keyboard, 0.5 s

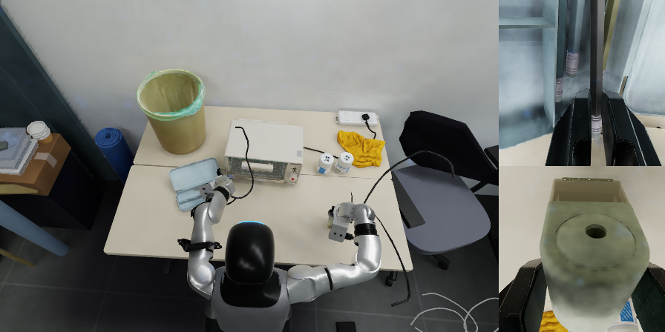R 340 1009 431, 12 95 28, -95 2 33, 47. L -102 1083 608, -17 84 51, -41 -53 74, 6. Camera 1106, 2 84 54, 100 -2 0

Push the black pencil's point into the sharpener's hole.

R> a124 r4 w20 k2 e31 x45 L> d1 r26 x6
